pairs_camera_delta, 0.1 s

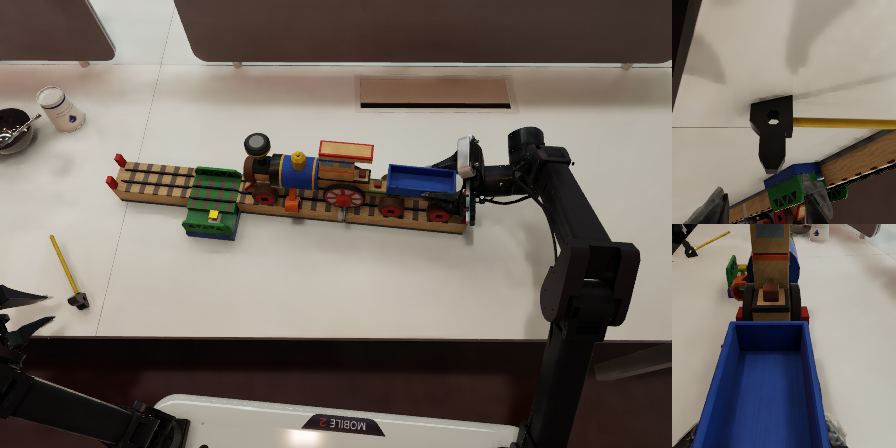R 177 -78 862, -96 1 28, 12 -89 43, 52. L -526 154 815, 43 -10 90, -48 -87 13, 37. Camera 878, 0 -44 -90

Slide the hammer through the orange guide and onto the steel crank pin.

R: position x=+0 y=+0 z=+0 grip=-41 | L: position x=+8 y=-3 z=+16 grip=+1
